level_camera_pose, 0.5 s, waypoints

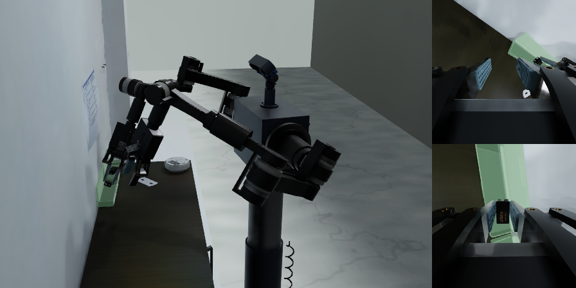R -386 748 1676, -34 86 -39, -93 -35 5, 24. L -282 666 1511, -42 89 17, -48 -38 79, 47. Base. Head 0 40. Camera 793, 0 34 94, 100 0 0
R403687669466586461407465505024 L429667628458589517452462579047 B500500500 E500500

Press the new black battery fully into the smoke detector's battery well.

R403687669466586461406465505039 L429667628458589517452462579049
